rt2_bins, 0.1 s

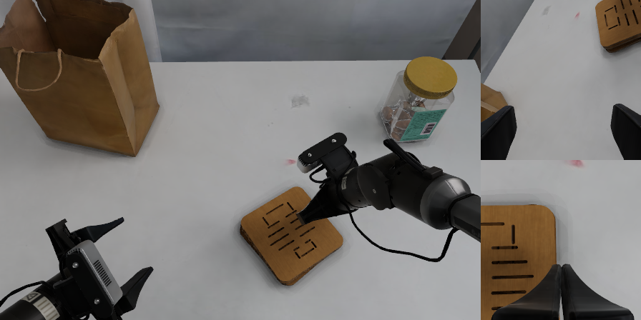R 341 -138 76, 36 17 -92, 53 -85 5, 0. L 207 166 168, 74 -46 -50, -68 -48 -56, 74. Camera 5 0 721, 54 2 -84, 2 -100 -1

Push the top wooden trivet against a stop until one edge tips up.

0 128 128 127 127 129 128 255 130 120 126 137 125 117 83
